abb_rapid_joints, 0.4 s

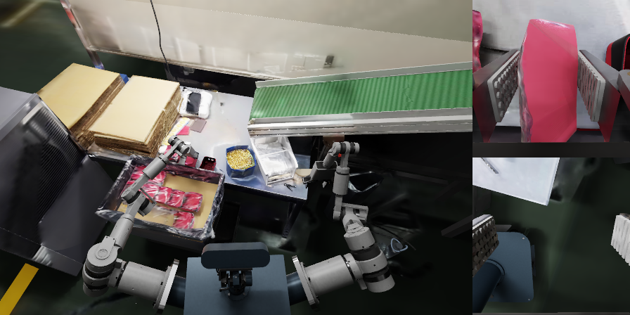R joints -60 81 120 -106 20 140 -3, 455 -403 130, 0 3 -100, 1 -100 -3, 81. L joints 21 86 -54 -47 -42 76 -28, 696 241 76, 36 -8 -93, -23 -97 0, 41. Camera -156 -6 1311, 56 -1 -83, -3 -100 -1
T_ROB_R: MoveAbsJ [-60.4,81.0,120.2,-105.5,19.5,140.0,-2.7], vmax, fine, tool0;
T_ROB_R: g_MoveTo 80.6;
T_ROB_L: MoveAbsJ [20.7,86.4,-53.8,-47.4,-41.6,76.5,-28.5], vmax, fine, tool0;
T_ROB_L: g_MoveTo 41.4;

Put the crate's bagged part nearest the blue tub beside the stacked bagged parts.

T_ROB_L: MoveAbsJ [21.1,86.8,-53.6,-46.6,-41.3,75.5,-28.3], vmax, fine, tool0;
T_ROB_L: g_MoveTo 57.9;
